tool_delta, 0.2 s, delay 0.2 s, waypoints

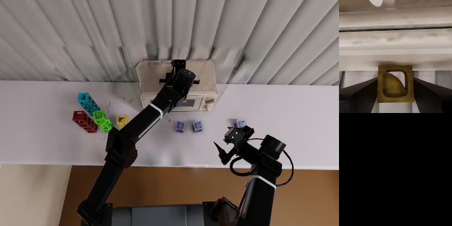R 217 737 227, -53 53 67, -71 15 -69, 83. L 47 733 525, 4 50 86, -100 0 5, 44. Camera 960, 0 91 41, 100 0 0

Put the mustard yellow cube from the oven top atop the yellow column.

R500500500499499499501 L486499474500500501480
